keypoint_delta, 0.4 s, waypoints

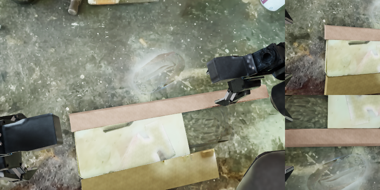R 356 588 202, -15 99 -3, -22 0 98, 74. L -92 571 34, 34 94 7, 21 -1 -98, 83. Camera 703, 24 93 26, 97 -25 0

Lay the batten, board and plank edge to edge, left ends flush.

done
